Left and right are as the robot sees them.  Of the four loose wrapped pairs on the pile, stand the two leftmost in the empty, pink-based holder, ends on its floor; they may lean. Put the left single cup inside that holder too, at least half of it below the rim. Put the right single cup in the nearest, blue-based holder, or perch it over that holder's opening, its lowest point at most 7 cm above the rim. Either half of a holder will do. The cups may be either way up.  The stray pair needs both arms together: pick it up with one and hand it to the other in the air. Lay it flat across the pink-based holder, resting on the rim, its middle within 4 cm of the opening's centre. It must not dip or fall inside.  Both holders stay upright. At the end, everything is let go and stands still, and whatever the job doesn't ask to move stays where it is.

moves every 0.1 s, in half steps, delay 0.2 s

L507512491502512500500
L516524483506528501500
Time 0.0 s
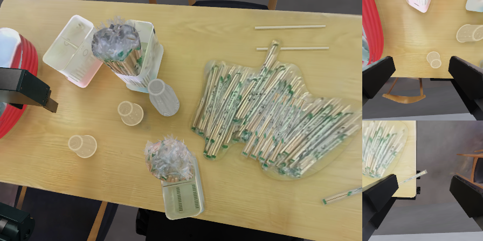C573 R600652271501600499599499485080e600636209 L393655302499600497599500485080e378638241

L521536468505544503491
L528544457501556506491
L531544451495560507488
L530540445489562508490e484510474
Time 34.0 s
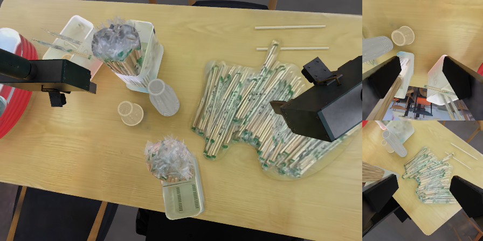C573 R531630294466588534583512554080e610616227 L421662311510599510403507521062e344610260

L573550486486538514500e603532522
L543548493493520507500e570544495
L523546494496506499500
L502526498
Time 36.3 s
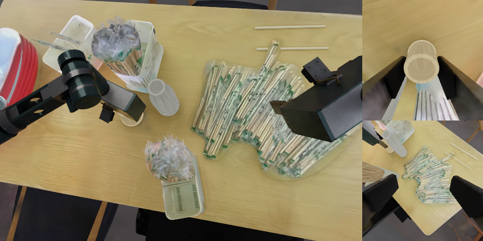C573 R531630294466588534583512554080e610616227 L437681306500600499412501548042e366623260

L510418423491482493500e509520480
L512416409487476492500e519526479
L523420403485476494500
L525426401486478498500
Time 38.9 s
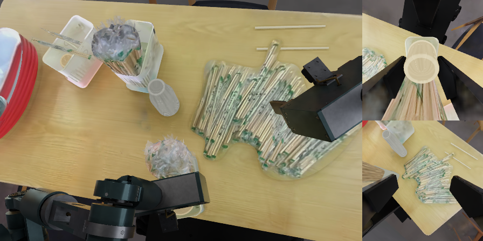C573 R531630294466588534583512554080e610616227 L475653249504600496401504483042e406634245

L500530500e495520470
L501536496500500502500
L500552498
L498566498502500502500
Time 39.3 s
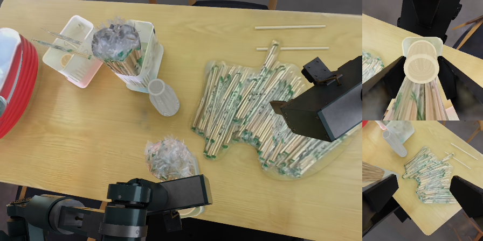C573 R531630294466588534583512554080e610616227 L476659249504600497401503484042e405637241

L497564496e488528451
L499558494500500502500
L499544496
L498528498e503512469
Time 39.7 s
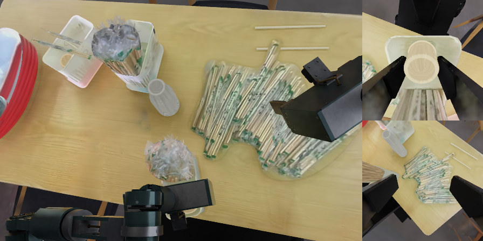C573 R531630294466588534583512554080e610616227 L476673249503600499401503484042e402641234

L498514500500500502514e512514462
L501506496498500500505
hold
hold
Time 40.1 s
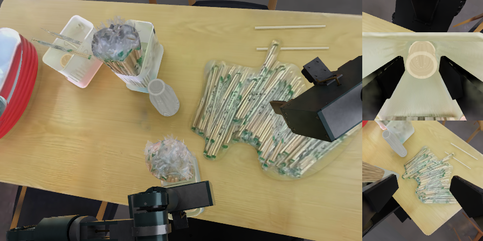C573 R531630294466588534583512554080e610616227 L476677249502600499401502484049e401643229

hold
hold
L498476500
L498452500
L502426502497500496500
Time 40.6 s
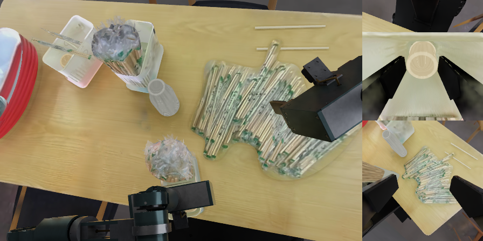C573 R531630294466588534583512554080e610616227 L475676248501600498401500485047e403643229

L502412502e549486504
L505410495493502495500e553482504
L508412485485504492500
L505434507493502495515
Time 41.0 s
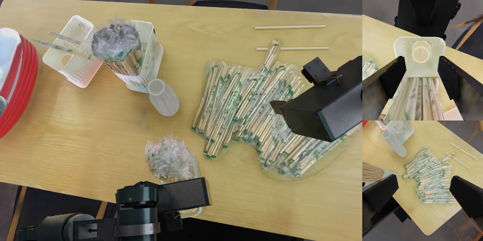C573 R531630294466588534583512554080e610616227 L475658248503600494401502485047e411640231

L503458532502498500515
L498482539511498506521e498476551
L498500539518498511518e484478555
L496504525511498508500
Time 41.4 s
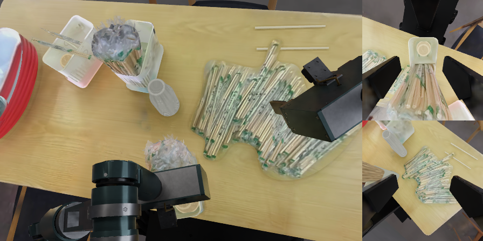C573 R531630294466588534583512554080e610616227 L476647252504600494401503485076e417636235

L499500506
hold
hold
hold
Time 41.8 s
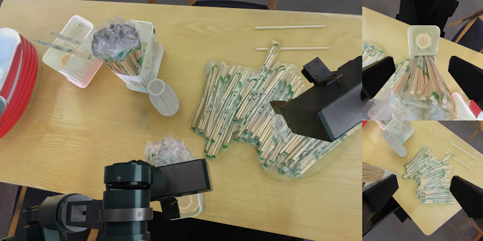C573 R531630294466588534583512554080e610616227 L475648255500600499401500485079e416634240

hold
hold
hold
hold
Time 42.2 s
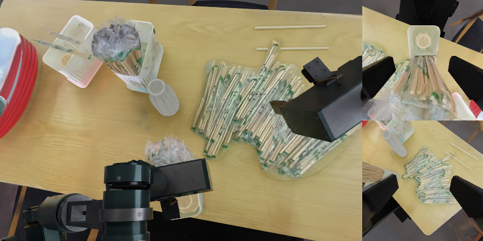C573 R531630294466588534583512554080e610616227 L475648255500600499401500484079e416634240

hold
hold
hold
hold
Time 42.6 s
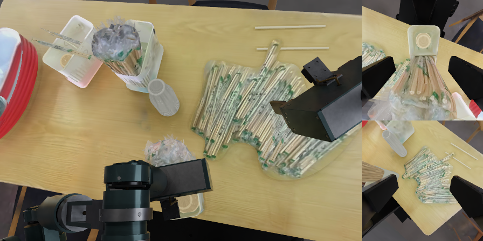C573 R531630294466588534583512554080e610616227 L475648255500600499401500484079e416634240

hold
hold
hold
hold
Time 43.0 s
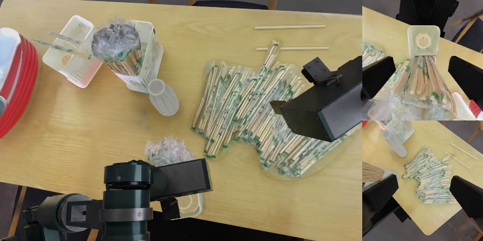C573 R531630294466588534583512554080e610616227 L475648255500600499401500484079e416634240

done
